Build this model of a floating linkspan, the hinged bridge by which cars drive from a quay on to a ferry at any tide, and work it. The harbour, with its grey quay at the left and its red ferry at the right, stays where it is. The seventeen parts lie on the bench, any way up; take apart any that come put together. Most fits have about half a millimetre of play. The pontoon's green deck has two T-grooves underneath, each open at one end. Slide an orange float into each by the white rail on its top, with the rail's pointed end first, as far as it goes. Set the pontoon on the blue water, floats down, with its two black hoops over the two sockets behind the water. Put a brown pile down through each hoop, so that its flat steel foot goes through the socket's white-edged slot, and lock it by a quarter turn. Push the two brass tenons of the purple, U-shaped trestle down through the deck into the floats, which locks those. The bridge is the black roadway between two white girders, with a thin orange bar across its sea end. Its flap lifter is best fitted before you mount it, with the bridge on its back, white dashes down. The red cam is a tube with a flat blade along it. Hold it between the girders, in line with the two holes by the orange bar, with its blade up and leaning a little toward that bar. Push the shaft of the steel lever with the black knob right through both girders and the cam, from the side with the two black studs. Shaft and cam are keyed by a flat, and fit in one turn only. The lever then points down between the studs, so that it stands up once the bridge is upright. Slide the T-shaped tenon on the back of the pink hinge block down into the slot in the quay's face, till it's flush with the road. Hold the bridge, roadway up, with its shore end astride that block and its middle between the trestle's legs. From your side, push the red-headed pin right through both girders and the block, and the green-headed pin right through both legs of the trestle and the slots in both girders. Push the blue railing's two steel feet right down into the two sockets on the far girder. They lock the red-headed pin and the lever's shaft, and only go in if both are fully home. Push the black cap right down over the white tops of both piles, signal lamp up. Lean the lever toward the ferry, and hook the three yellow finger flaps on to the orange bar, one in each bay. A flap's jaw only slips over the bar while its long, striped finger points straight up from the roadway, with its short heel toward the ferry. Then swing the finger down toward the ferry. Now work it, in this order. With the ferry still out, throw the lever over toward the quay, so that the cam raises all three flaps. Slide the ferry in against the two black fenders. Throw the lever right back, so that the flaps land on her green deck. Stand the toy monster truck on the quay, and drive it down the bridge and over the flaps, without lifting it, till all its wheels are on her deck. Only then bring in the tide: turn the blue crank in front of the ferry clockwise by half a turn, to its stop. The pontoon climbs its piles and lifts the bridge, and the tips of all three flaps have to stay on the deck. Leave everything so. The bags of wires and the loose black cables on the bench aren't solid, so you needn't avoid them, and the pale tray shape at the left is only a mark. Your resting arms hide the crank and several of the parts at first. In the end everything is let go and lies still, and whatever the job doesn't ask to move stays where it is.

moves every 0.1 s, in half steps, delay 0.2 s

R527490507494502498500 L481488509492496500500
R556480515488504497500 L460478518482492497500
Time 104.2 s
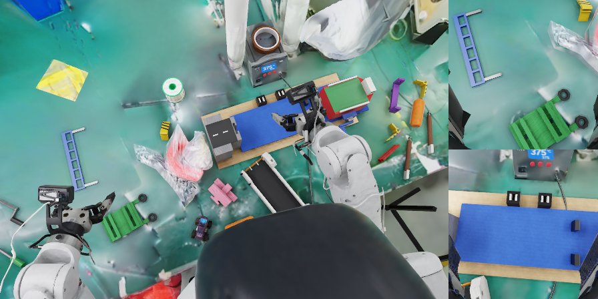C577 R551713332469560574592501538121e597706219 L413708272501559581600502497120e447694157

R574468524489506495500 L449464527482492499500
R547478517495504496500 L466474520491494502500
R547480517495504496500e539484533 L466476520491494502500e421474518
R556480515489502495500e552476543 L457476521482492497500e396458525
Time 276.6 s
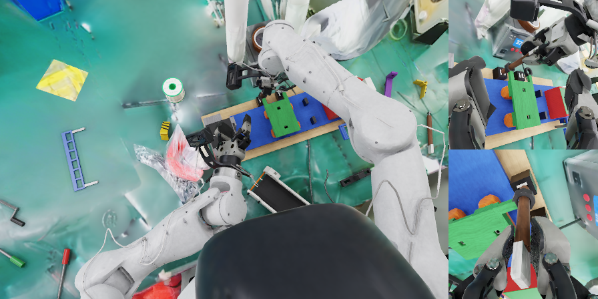C577 R535734351499600499509501600024e579647290 L511706319516522596570429504070e433694216

hold
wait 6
R500478500
R500454500
R501422504
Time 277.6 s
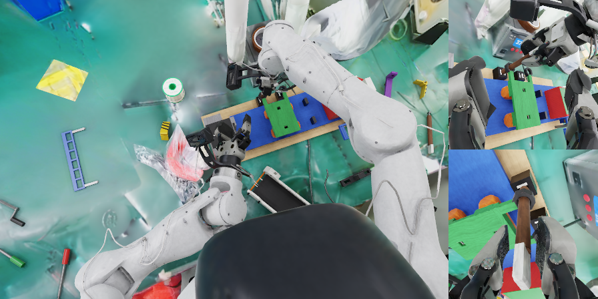C577 R535733351499600498509502600026e580645290 L511706319516522596570429504070e433694216

R499402504
R526428497508492502500
R555460490514486504500
R560486485510488501500
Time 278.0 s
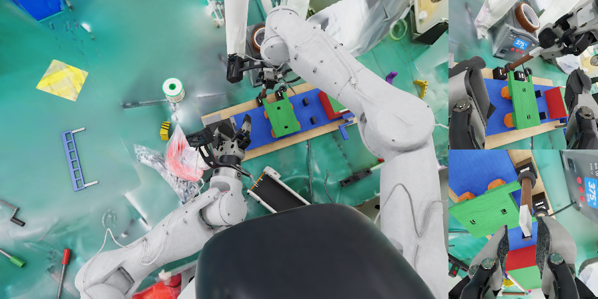C577 R536719351499600499507501600026e584640290 L511706319516522596570429504070e433694216

R556498484510484501500e574476479
R559508481514478502500e580484472
R566512485513480499500
R561512481511480499500
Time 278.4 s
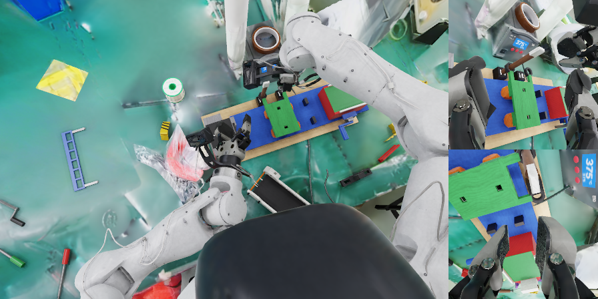C577 R549717348497600509494491599026e602635286 L511706319516522596570429504070e433694216

R562512480513478499500
R564514480511480499500
R562516478509482498500
R565516476507484498500
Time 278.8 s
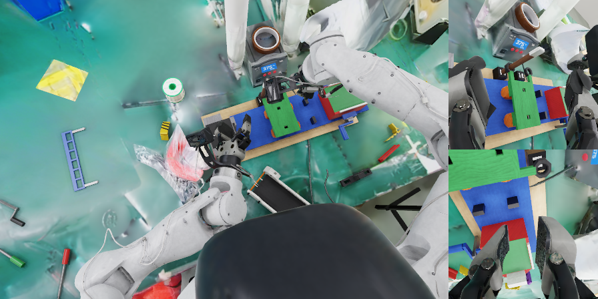C577 R561719345496598517480482596026e617636279 L511706319516522596570429504070e433694216

R571518476507486498500
R544512485504492499500
R542512482502490499500
R553512481505482497500e537496462
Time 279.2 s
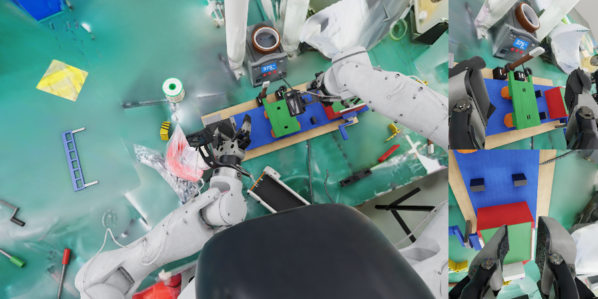C577 R572722342496597522471478593026e627637272 L511706319516522596570429504070e433694216

R572516478507484498500e544496452
R572516478507482496500
R570514478506478493500
R568514477506478493500
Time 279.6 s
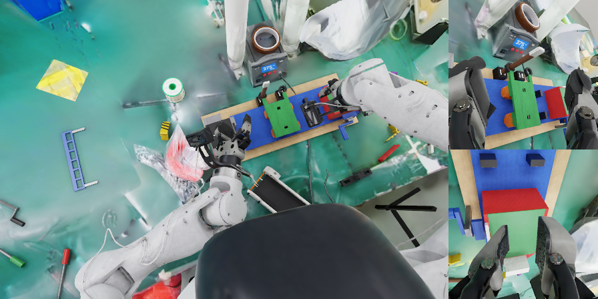C577 R583724339495597526459474588026e634637264 L511706319516522596570429504070e433694216

R568514479505482495505
R570516478504484495505
R570516478504482495500
R543510487503490497500
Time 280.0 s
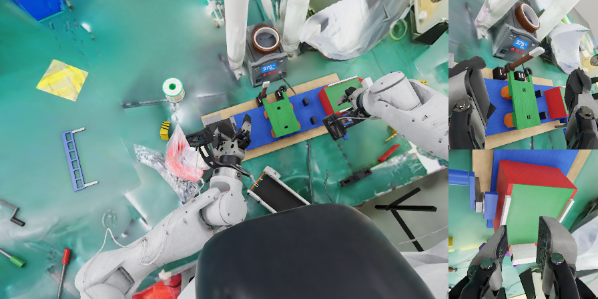C577 R599728334495595529443473578030e641639253 L511706319516522596570429504070e433694216

R543510487503492497500
R554510486503488497500
R573516476502488494500
R547508488501494496500
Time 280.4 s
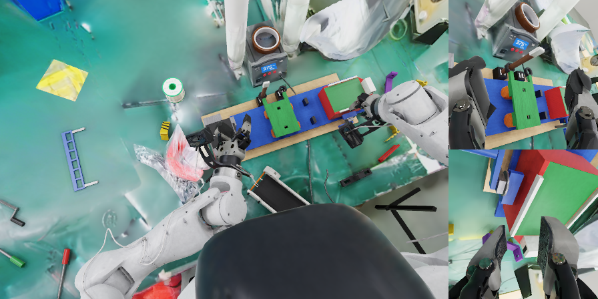C577 R609730331495595531435473572031e645640246 L511706319516522596570429504070e433694216

R545510487501490496500
R556510486504480493500
R578516480503482490500
R547512486499490496500
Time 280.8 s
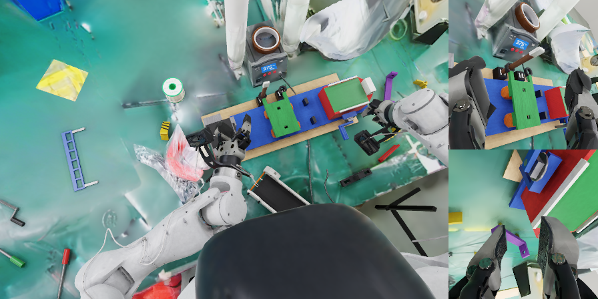C577 R618732329495595532428474565031e646641240 L511706319516522596570429504070e433694216

R547512486500490494500
R556512484502482492500
R577516477500482492500
R547510486500492494500
